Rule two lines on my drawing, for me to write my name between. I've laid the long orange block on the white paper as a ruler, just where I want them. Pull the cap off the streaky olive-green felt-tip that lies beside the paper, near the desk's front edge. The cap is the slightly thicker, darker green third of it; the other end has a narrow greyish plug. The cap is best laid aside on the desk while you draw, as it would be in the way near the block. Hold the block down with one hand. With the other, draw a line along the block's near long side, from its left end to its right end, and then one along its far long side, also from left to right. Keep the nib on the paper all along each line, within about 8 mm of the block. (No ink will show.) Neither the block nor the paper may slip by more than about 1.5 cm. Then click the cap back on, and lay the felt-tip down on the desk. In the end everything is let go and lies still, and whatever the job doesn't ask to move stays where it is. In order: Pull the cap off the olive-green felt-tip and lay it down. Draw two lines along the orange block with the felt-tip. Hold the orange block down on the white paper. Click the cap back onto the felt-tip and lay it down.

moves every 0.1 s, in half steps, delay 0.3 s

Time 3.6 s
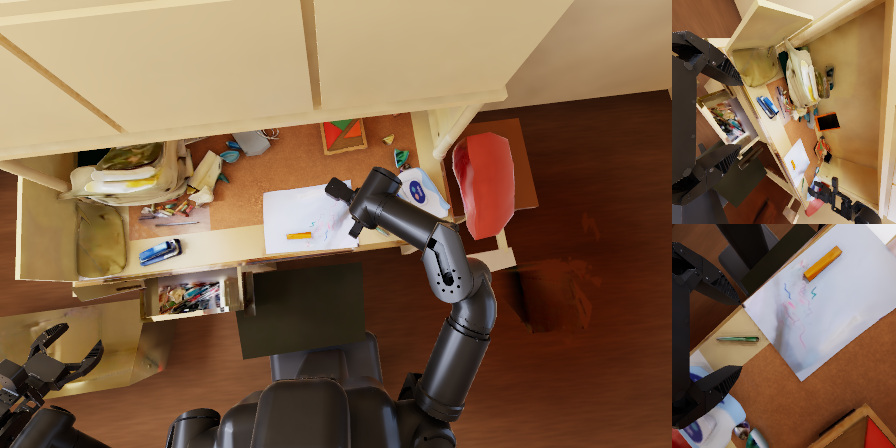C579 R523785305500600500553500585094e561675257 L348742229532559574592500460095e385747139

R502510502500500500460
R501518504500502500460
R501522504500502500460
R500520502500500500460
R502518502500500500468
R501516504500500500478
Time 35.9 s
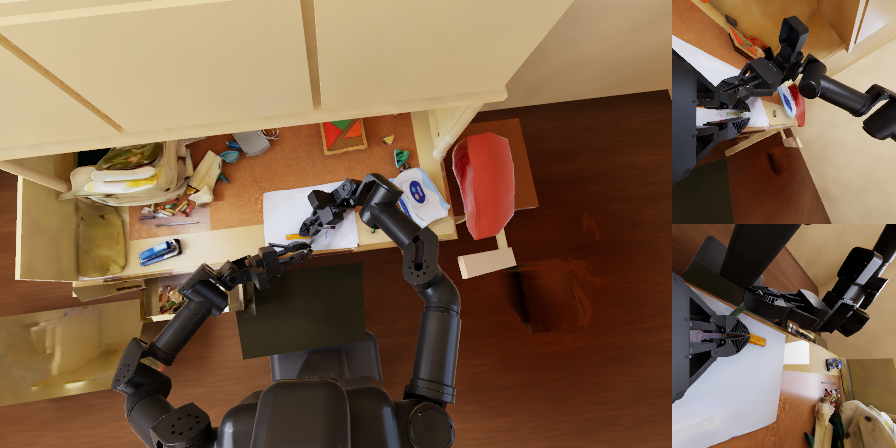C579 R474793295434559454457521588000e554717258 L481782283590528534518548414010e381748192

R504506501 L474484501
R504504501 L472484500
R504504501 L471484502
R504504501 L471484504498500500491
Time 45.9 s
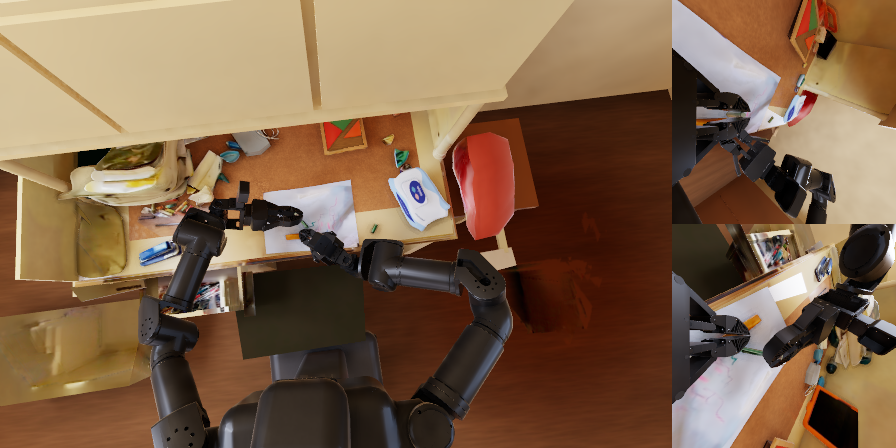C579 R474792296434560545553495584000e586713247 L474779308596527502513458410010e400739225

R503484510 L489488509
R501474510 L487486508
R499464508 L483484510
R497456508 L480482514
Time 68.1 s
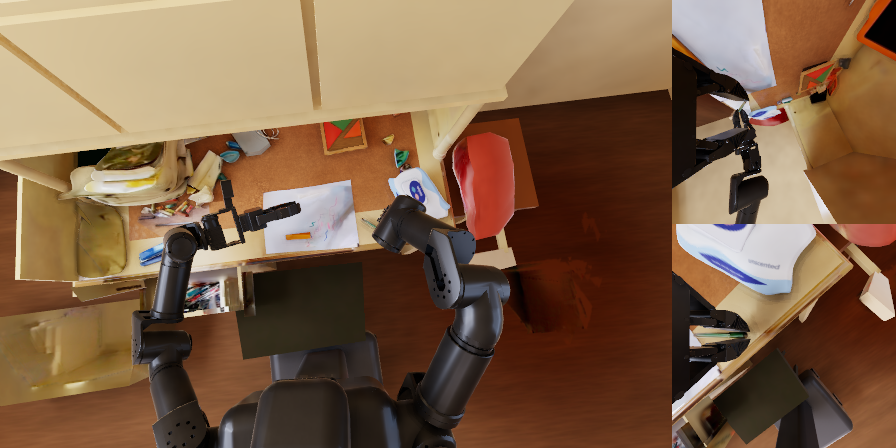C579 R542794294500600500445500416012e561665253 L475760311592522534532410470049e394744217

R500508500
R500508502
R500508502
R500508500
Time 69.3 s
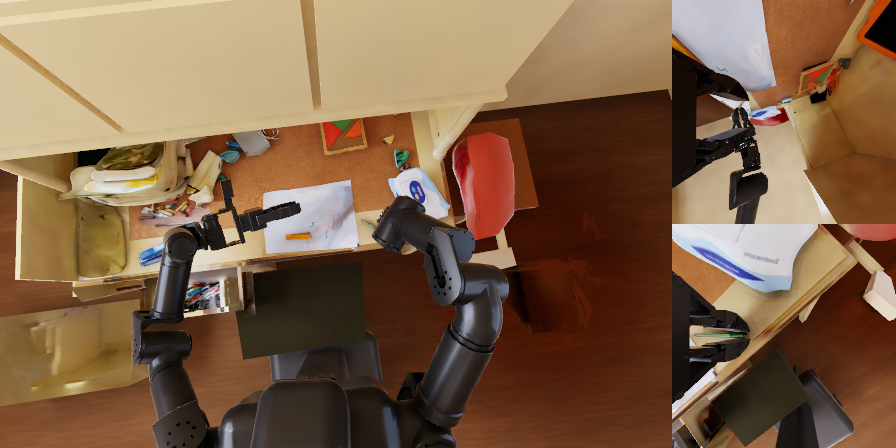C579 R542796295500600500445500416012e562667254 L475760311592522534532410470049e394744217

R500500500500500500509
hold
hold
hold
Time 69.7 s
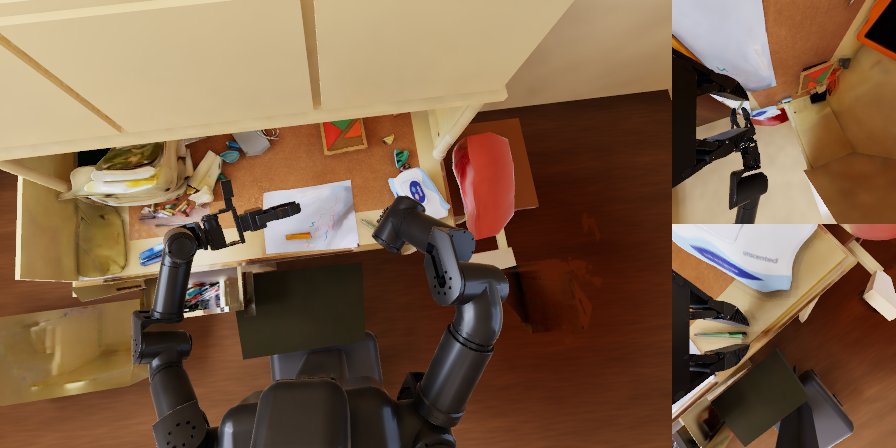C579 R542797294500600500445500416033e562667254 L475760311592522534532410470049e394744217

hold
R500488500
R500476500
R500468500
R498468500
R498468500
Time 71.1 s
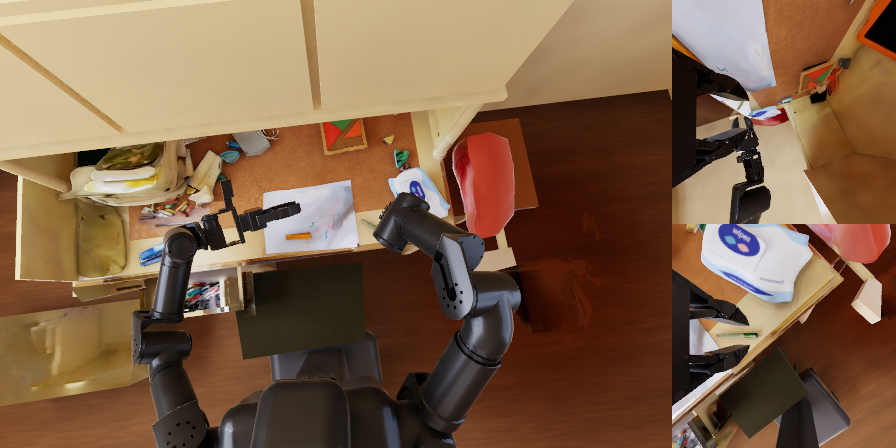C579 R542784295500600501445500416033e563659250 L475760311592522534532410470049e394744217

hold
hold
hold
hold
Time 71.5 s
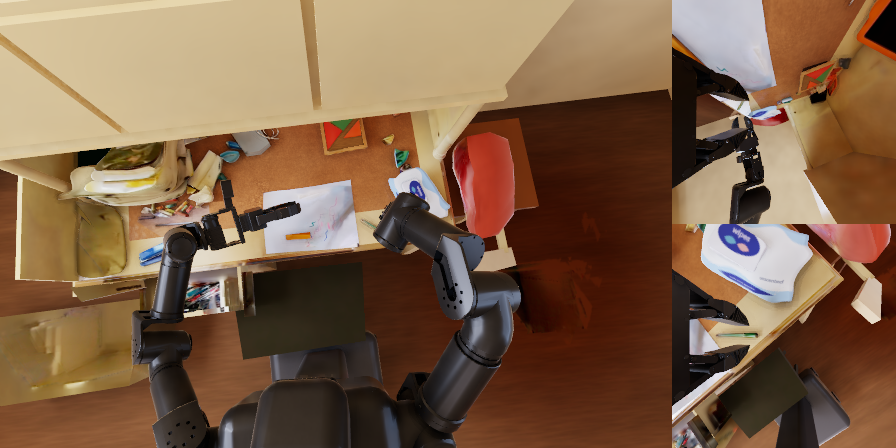C579 R542784295500600501445500416033e563659250 L475760311592522534532410470049e394744217

hold
hold
hold
hold
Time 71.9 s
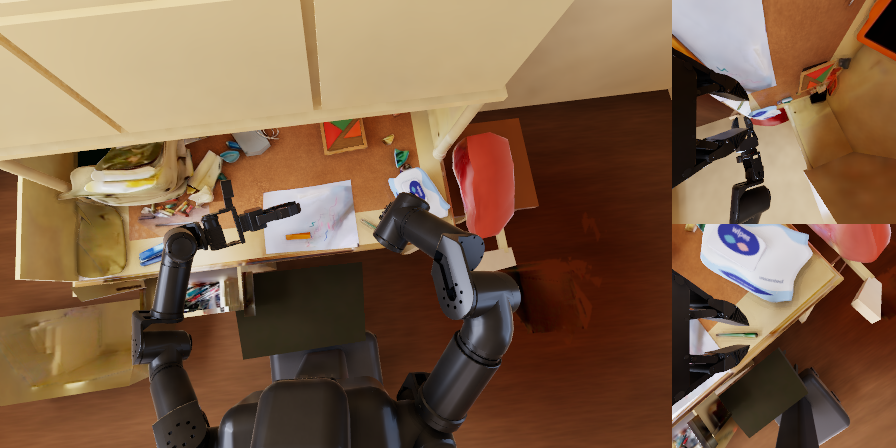C579 R542785295500600500445500416033e563659250 L475760311592522534532410470049e394744217

hold
hold
hold
hold
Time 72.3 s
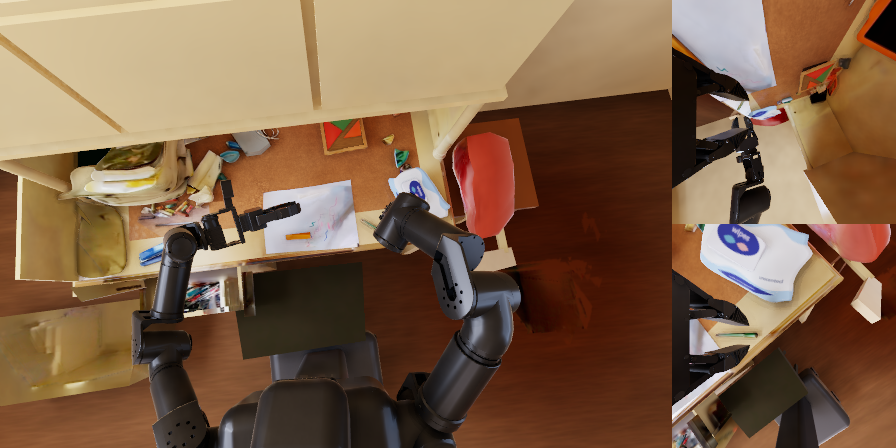C579 R542785295500600500445500416033e563659250 L475760311592522534532410470049e394744217

done
